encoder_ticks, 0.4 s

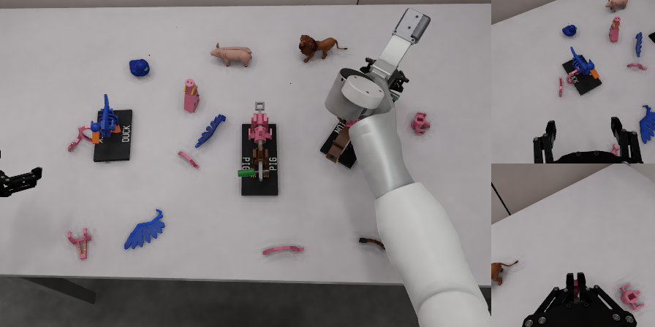R joints 52 6 -30 -51 58 26 -61, 681 -301 121, 67 -49 -55, -59 -81 0, 5. L joints 25 65 -39 -113 -54 60 -26, 451 360 209, 66 -30 -69, -42 -91 0, 72. Camera 156 -5 848, 41 0 -91, -3 -100 -1
2635,2116,1704,1464,2712,2338,1350,5,2333,2783,1609,768,1436,2725,1755,72

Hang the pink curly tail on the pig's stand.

2668,2110,1706,1512,2711,2338,1365,0,2333,2783,1609,768,1436,2725,1755,72
